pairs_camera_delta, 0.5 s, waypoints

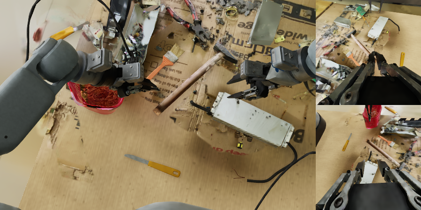R 195 -41 1057, -58 22 78, 2 -96 28, 39. L -12 -47 1063, 72 17 67, 3 96 -27, 8. Camera 1192, 0 -27 -96

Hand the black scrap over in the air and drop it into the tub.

R: position x=+165 y=+6 z=+15 rotation rx=-1.8 ry=+29.0 rz=-1.5 grip=+1 | L: position x=-152 y=-20 z=+21 rotation rx=-0.4 ry=-9.9 rz=+2.2 grip=-8
